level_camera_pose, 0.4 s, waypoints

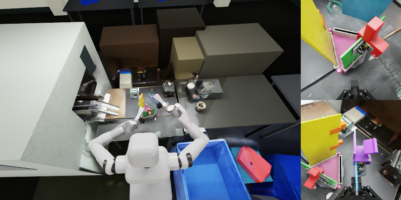R 54 1063 637, -42 61 67, 69 -25 67, 4. L -95 1196 535, 29 74 60, 90 0 -44, 0. Camera 1330, -1 85 53, 100 2 0
R514766409458561567569475567004 L476799384529574560590500456000

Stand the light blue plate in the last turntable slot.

R507758415452572549568495573000
